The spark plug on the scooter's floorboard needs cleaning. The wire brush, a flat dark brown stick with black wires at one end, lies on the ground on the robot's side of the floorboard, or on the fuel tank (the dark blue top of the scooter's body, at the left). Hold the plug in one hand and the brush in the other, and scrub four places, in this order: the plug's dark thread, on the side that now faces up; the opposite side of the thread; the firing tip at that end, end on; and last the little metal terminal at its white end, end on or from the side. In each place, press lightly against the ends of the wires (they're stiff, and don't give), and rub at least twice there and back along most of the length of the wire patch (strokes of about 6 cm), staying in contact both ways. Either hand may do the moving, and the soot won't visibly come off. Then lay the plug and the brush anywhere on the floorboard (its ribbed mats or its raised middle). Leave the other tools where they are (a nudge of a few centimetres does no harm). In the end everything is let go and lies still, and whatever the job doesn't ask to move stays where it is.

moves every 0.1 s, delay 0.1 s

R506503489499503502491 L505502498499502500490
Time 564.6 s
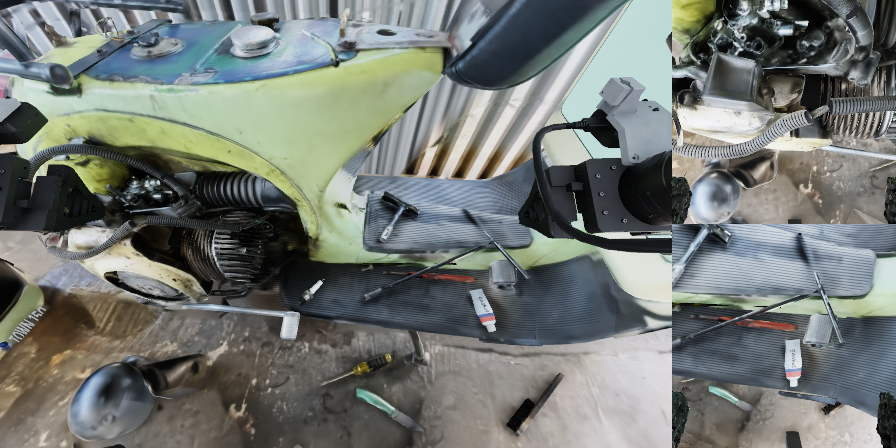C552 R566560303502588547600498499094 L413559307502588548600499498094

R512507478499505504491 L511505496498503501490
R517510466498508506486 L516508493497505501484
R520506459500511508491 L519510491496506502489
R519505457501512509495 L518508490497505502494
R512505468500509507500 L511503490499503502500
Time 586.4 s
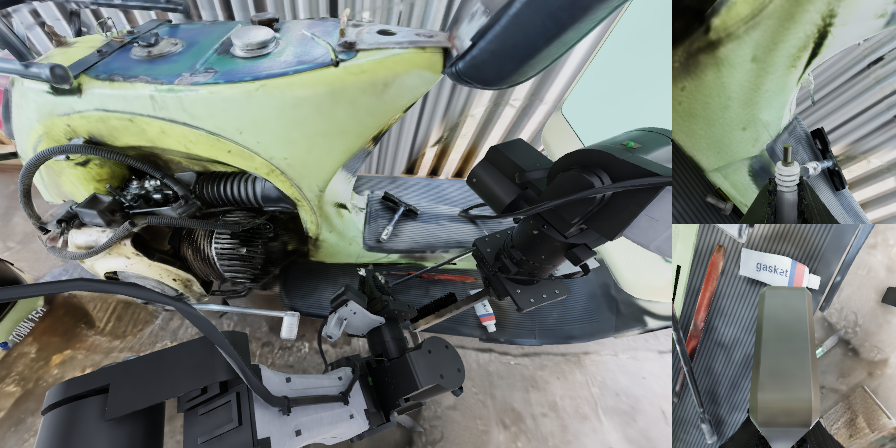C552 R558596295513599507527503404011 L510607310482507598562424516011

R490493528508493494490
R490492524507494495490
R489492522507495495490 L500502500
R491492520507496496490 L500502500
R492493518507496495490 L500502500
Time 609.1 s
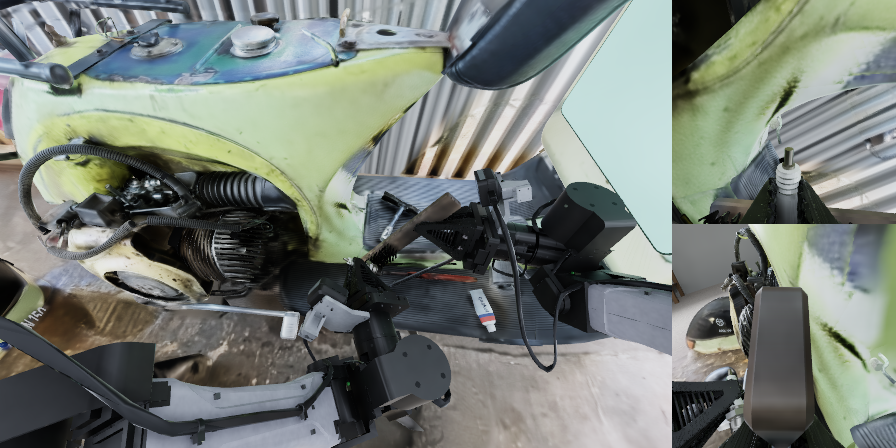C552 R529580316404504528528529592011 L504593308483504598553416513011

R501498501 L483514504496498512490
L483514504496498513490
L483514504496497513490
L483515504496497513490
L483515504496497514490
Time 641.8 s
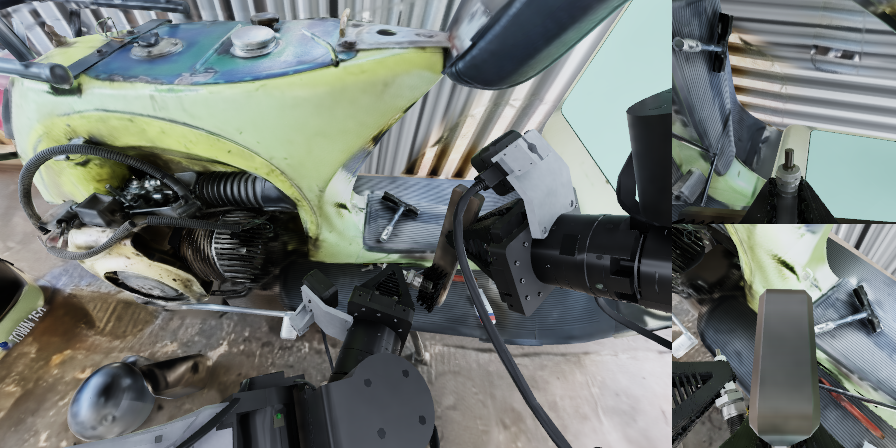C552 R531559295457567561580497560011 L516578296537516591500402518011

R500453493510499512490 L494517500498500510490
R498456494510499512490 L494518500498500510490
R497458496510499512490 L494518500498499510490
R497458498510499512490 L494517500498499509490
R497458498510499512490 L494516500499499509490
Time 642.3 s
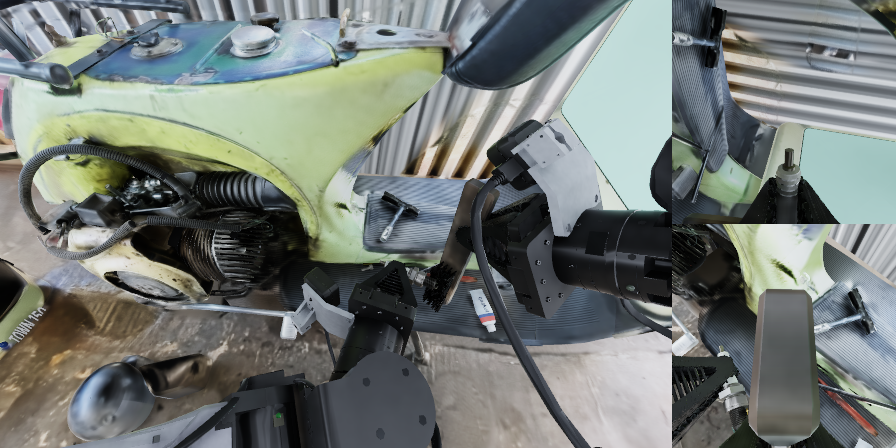C552 R532556294457566561580496560011 L516577296538515591498402518011

R496457498510500513490 L495514500499499508490
R496459500510500512490 L495513500499500508490
R495462501510500512490 L495513499499500508490
R494467503509499511490 L496513499499500507490
R496476506508501508490 L499509497499501505490
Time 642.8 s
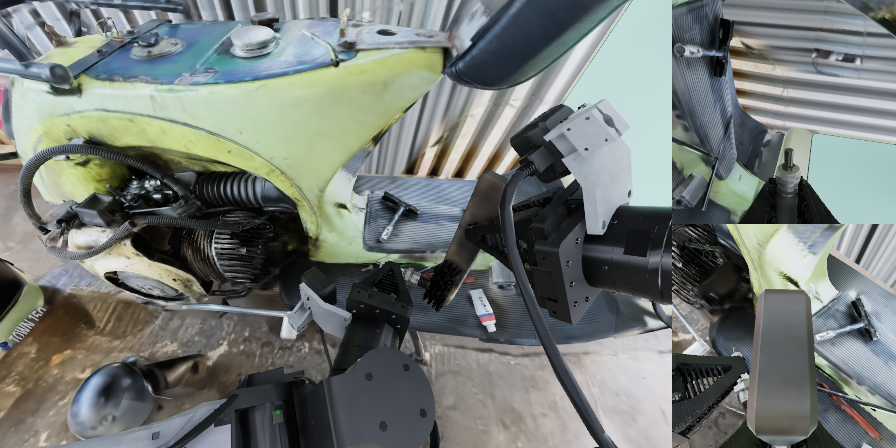C552 R531549290450561562578500563011 L515579297535518592503402519011

R503492515506505501490 L503502495
R504501518504506497490 L505498495
R504502518503506497490 L505498496
R503502516503506497490 L504498497
R504501514503505498490 L505497497500502497490
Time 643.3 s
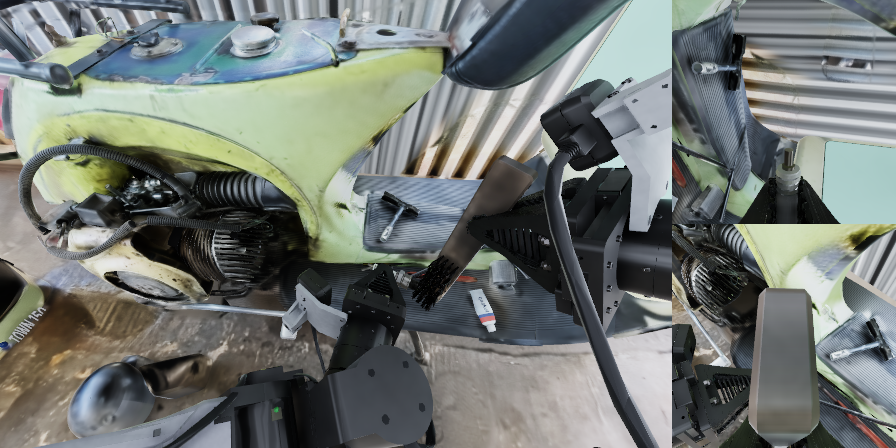C552 R529545289445557561576504565011 L513581298533520592507402519011

R505499512504505498490 L506496496500503497490
R506499510504505498490 L507495496500503496490
R505499510504504498490 L507495496500503497490
R505499510503504498490 L507496496500503497490
R505499509503504498490 L507496496500503497490
R505500509503504498490 L506496496500503497490
R504499508503504498490 L506496497500503497490
R504500508503503498490 L506497497500503497490
R504500507503503498490 L506497497500502497490
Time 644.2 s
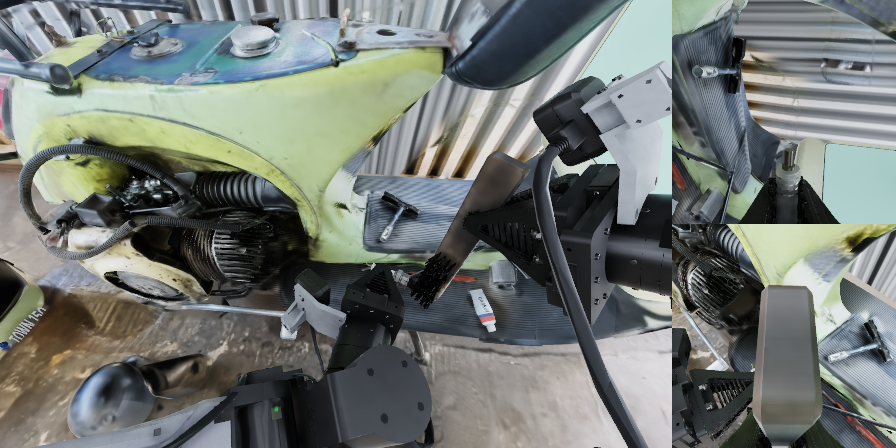C552 R529545291446556563577503564011 L513581298532520592507402519011

R504501505502502498490 L505498497
R504502504501502498490 L505498497
R503502503 L504498497
R502503501 L503499497
R501503499 L502499498
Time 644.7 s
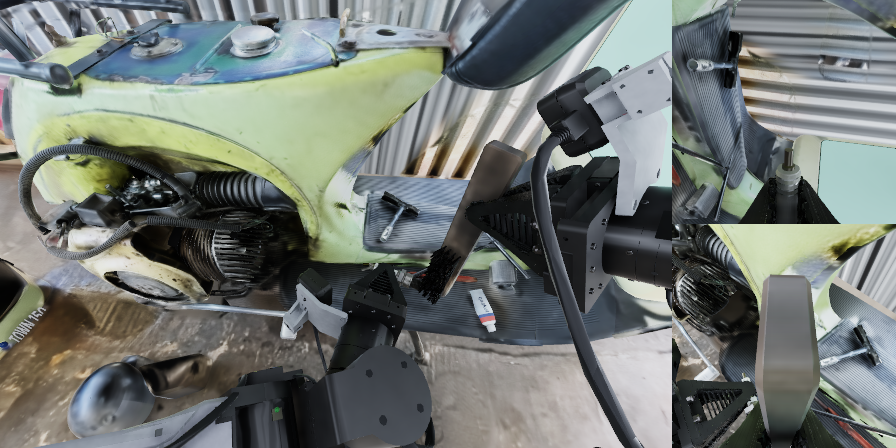C552 R530544292448554565579502562011 L513580297534519592505402519011

R499504496
R494509485494494500490 L492500507501496501490
R492514480491492500490 L487500514501493502490
R494515480491492500490 L487500513501492502490
R494514480491492500490 L488500511501493502490
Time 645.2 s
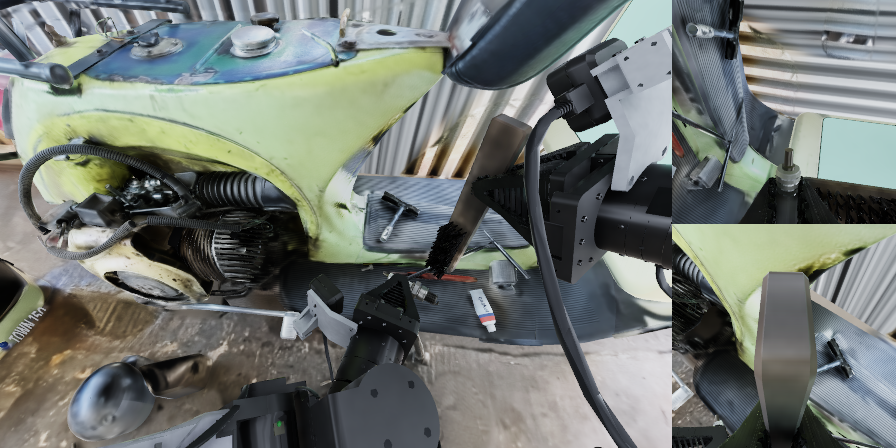C552 R532542298454550573583496555011 L518580294541520589505402519011

R495513481491493499490 L491500506501495502490
R496509483493494500490 L494501504501496502490
R498506487495496500490 L495501502500497502490
R500502492497498501490 L497501501
R500500496 L499501501
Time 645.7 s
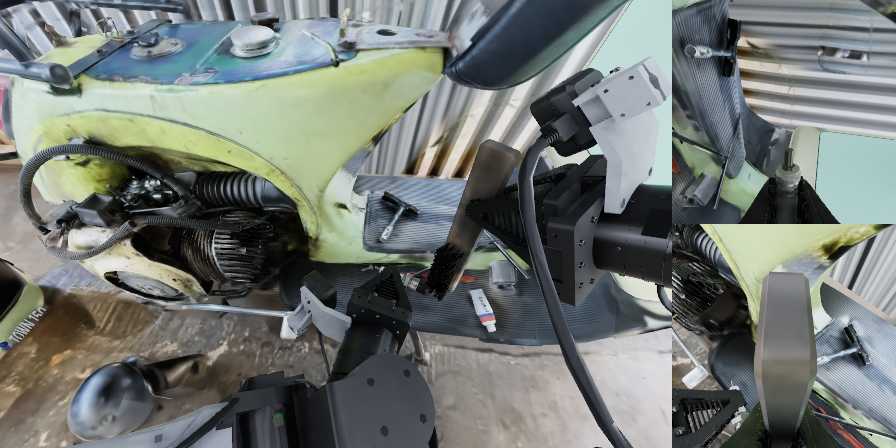C552 R531545294450555567580498560011 L515580296537519591504402519011

hold
hold
R500498502
R500498502
R500498502
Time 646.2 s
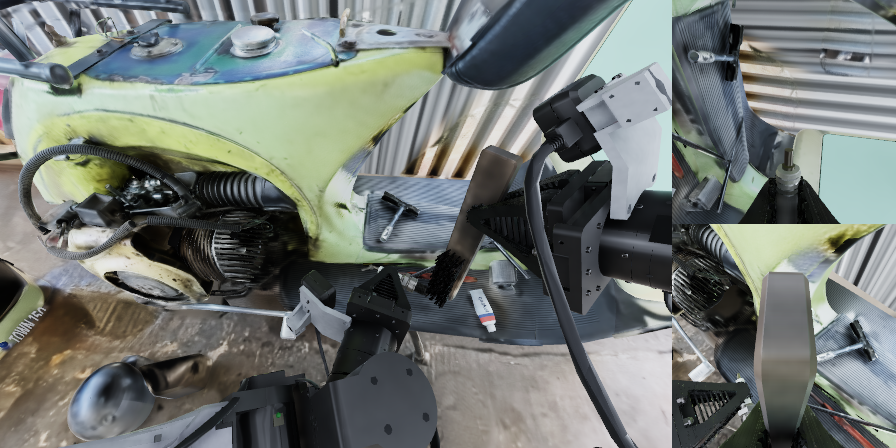C552 R531546293449556566579500561011 L515580296535520591506402519011

R500498502
R500498502
R503498500
R506499498
R510498502
R514498506500502499490
R510500512500502499490
R505500513501501499490
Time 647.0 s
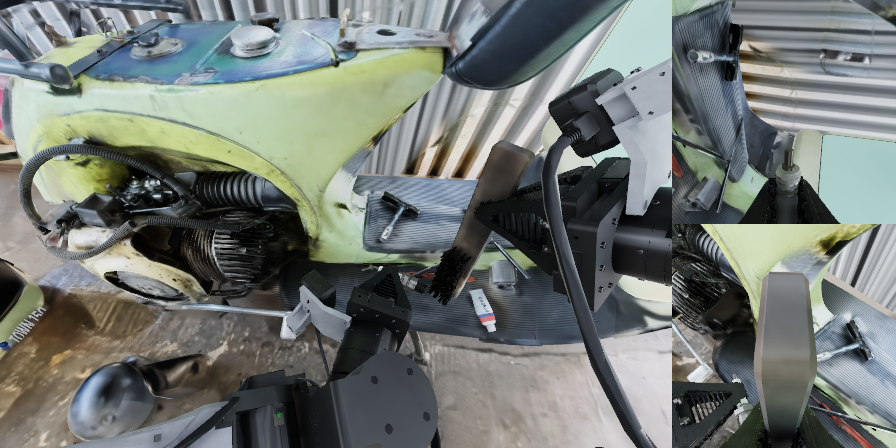C552 R533545293450555567580501559011 L515580296535520591505402519011

R500499513
R496498513502499500490
R493497513
R491495513504500501490
R491494514504500502490
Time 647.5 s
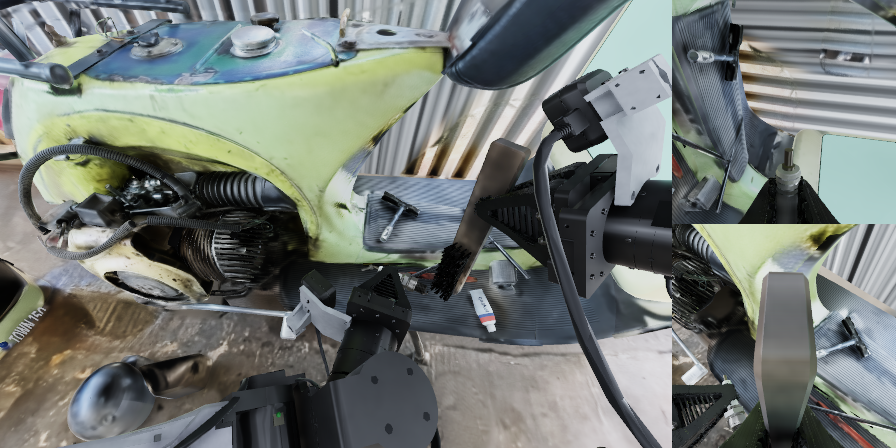C552 R533546296451556566581502559011 L515580296535520591505402519011

R492493513504500502490
R494495511503500501490
R495496509
R496496508
R496496508
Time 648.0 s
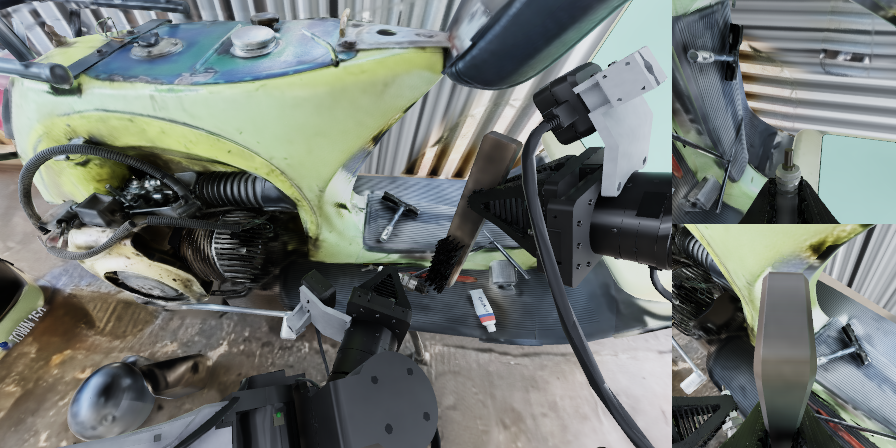C552 R532546297450555567581502559011 L515580296535520591505402519011

R496496508
R497496507
R499496504
R500496502
R501496501
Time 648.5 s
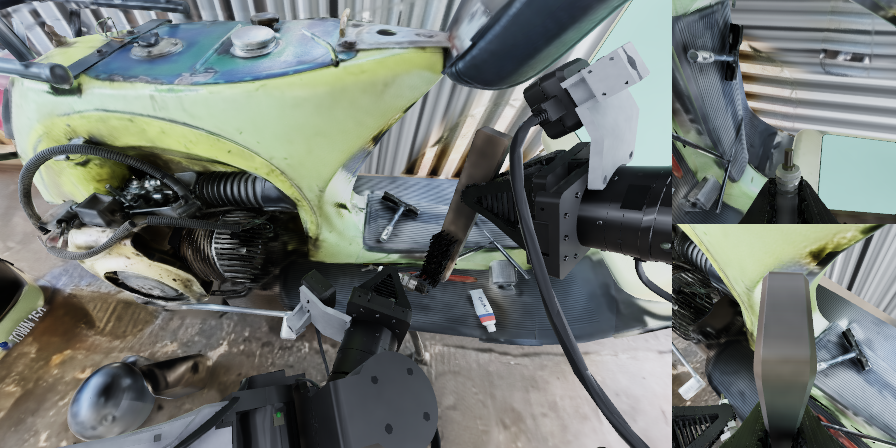C552 R531545299450554568581502559011 L515580296535520591505402519011

R501497500
R501498500
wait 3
R498500497501501500490
R496501494502502501490
R494500492
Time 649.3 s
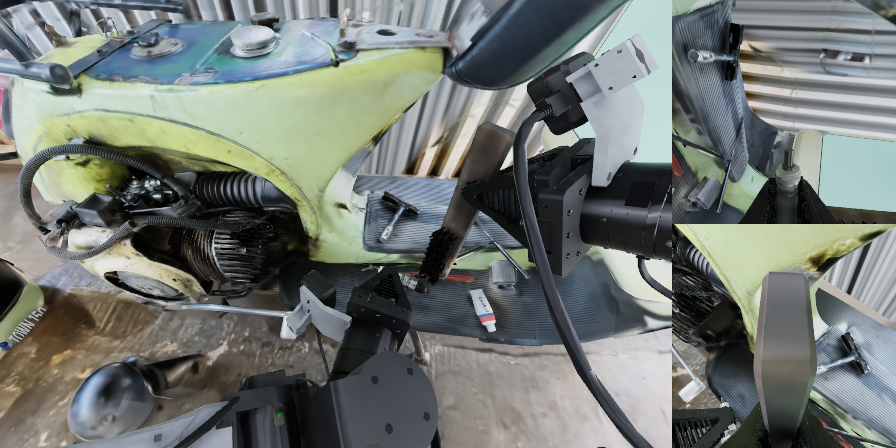C552 R530544299449553568581501559011 L515580296535520591506402519011

R495501491501502501490
R500518494497503498490
R501530496493502497490
R501534497492502497490
R501537496491502496490
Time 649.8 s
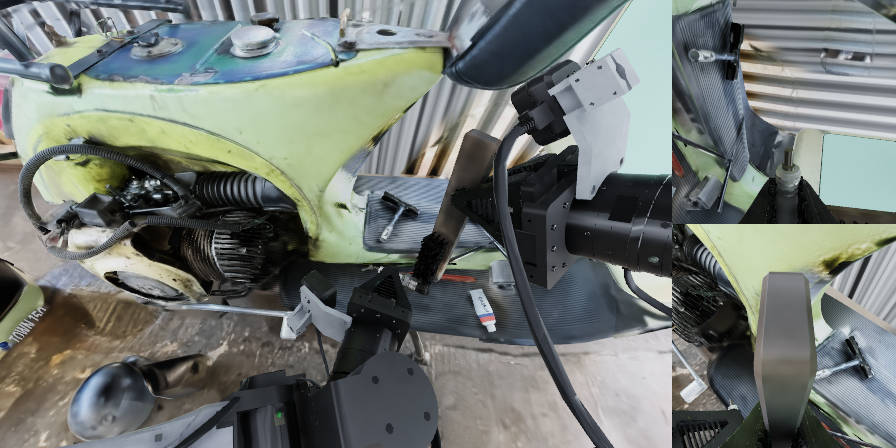C552 R528545298449552569580499560011 L515581296536520591506402519011

R502535495491502496490
R501533495492501497490
R501530495492501497490
R501527495493501497490
R501521495494501498490
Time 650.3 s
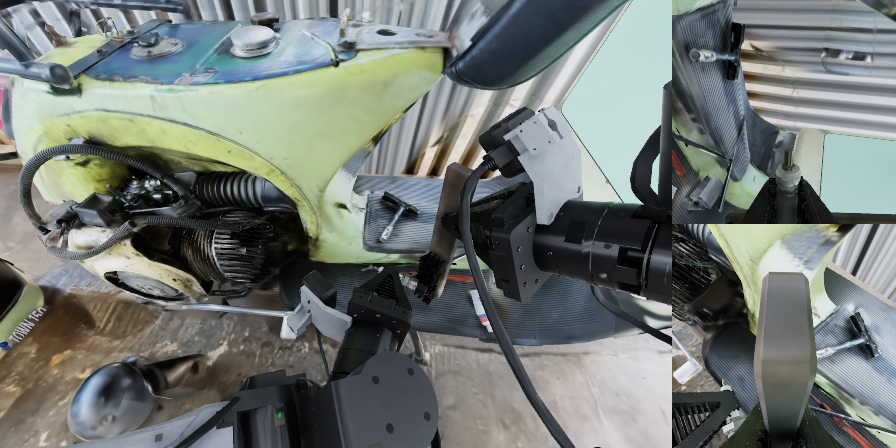C552 R528554298453559565580498560011 L515581296536520591506402519011

R501522496494501498490
R501524497494501498490
R500525497493501498490
R500525498493501498490
R500521498494501498490
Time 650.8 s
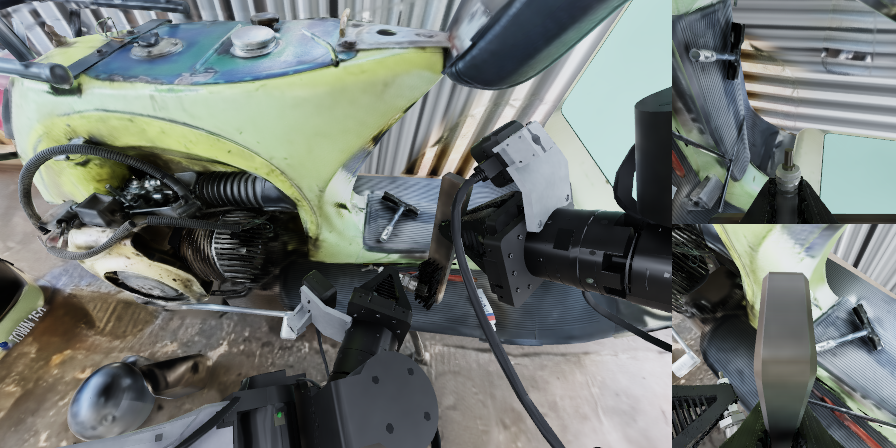C552 R529557297454561564580498560011 L515581296536520591506402519011

R500520498494501498490
R500519498495501499490
R500518498495501499490
R500518498495501499490
R500517497495501499490
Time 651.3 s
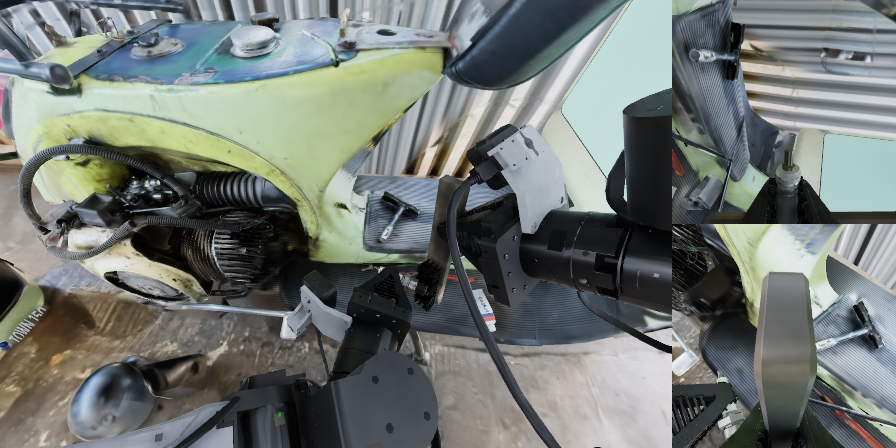C552 R528559298454562564580498559011 L515581296536520591506402519011

R500514497495501499490
R500510497496501500490
R500506497
R500506497
R500505497
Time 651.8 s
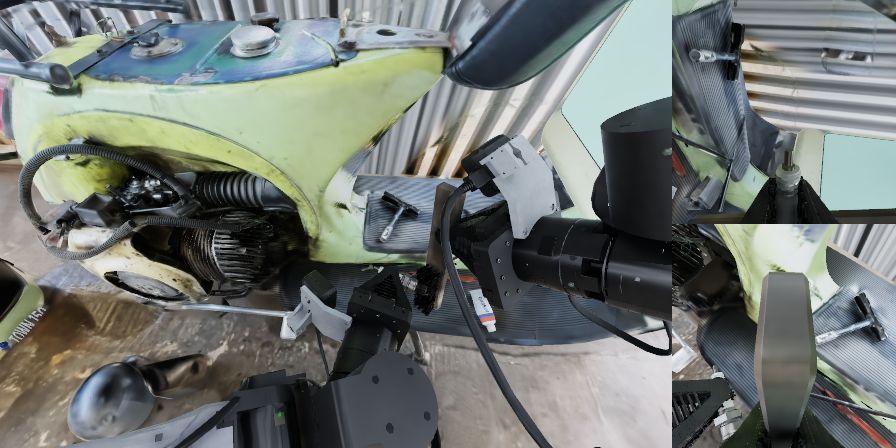C552 R529561298456564563581499558011 L515581296536520591506402519011

R499504497
R499504497
R500504497
R500504497
R499504497
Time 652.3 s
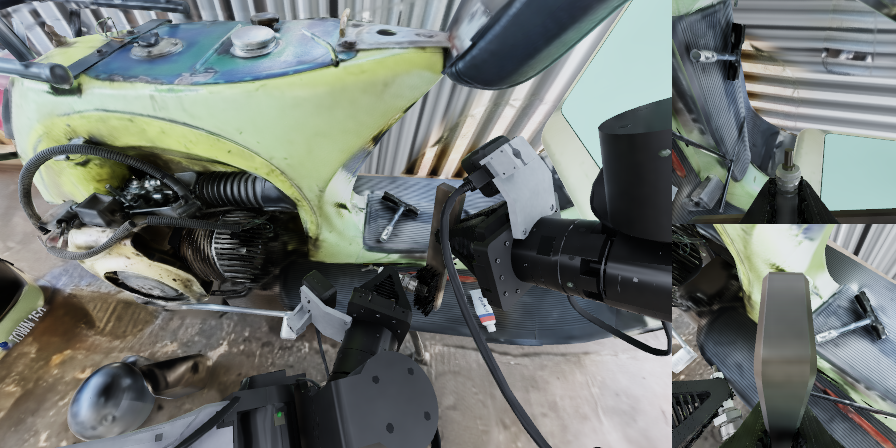C552 R529562298456564563582500558011 L515581296536520591507402519011

R499503497
R499503497
R500503497
R500503497
R499503497
R500503497
R500503497
R500502497
R500502497
R500502498
R500502498
R495488503502499501490
R491474509505499503490
R493458507508499506490
R495441504513499509490
R499437499515499511490
R500437496516498512490 L499505499
R499443497515498512490 L498510499499501506490
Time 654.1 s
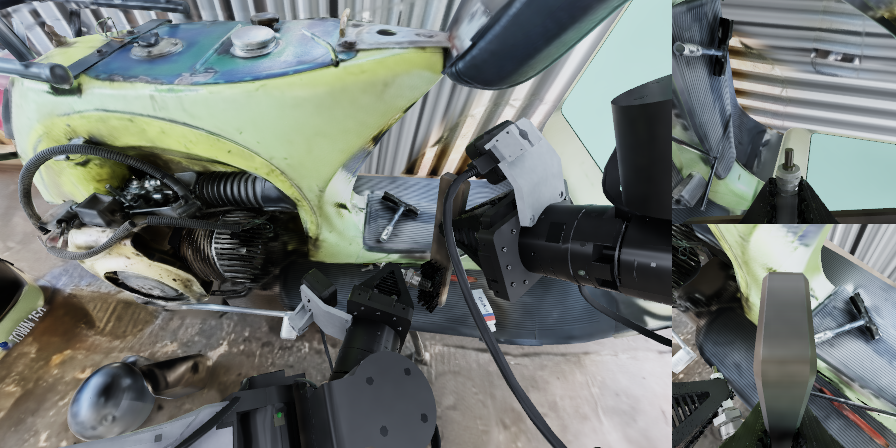C552 R529558298457565563582499557011 L516578296536516592500402518011

R498446498514498512490 L497512499499501507490
R497448499514498512490 L497513500499501507490
R497448499514498512490 L497513500499501507490
R497449500514498512490 L497513500499501507490
R497449500514498512490 L497513500499501507490
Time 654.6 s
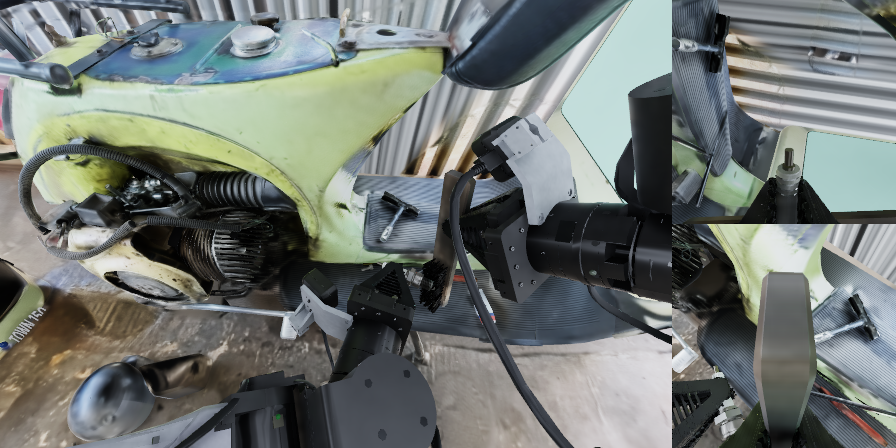C552 R530557297457565563582499557011 L516577296537516592499402518011

R496452501514498512490 L497513500499501507490
R496460503512500510490 L497512500499500506490
R495474506508500508490 L498511499499501505490
R494485510506501505490 L500508498499501503490
R494492510504501503490 L502504498
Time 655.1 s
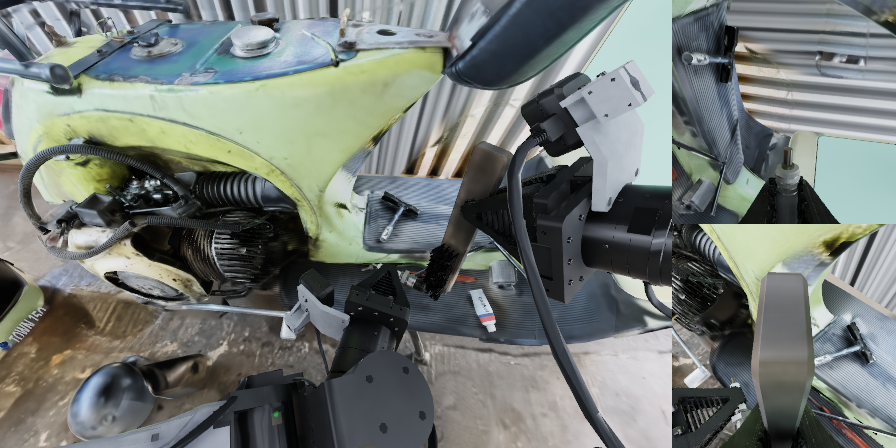C552 R530546295450556567580500560011 L514580297535519592505402518011

R495493510504502503490 L503501498
R496493510504502503490 L503500498
R496495509503502502490 L503500498
R498499506 L504499498
R499503505 L505498498500502497490
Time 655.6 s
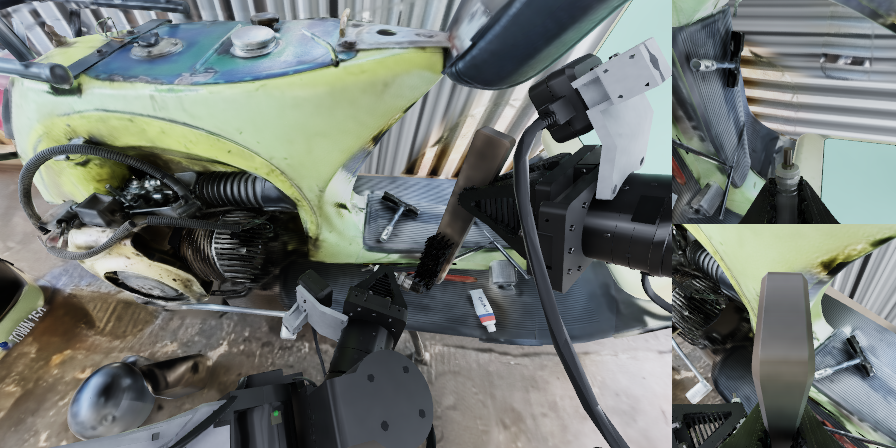C552 R529543296449551569581501559011 L513581297534520592507402519011

R501506503 L504496498500501497490
R507514501497502493490 L502494500501499497490
R510516500497502492490 L500494501501498497490
R510515499497502492490 L500494501501498497490
R510514498497502493490 L500493501501498496490
